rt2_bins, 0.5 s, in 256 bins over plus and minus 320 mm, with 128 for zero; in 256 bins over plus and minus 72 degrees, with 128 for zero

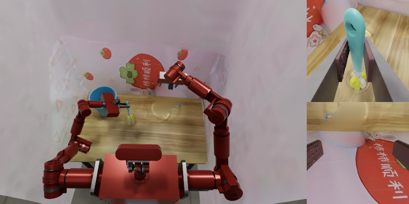R 563 -141 391, 37 9 -92, -1 100 10, 94. L 499 121 245, 34 -77 -54, -92 -39 -1, 17. Camera -159 -37 1264, 56 -1 -83, 1 -100 2

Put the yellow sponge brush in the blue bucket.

0 128 128 128 128 128 128 1 128 128 134 128 128 128 255
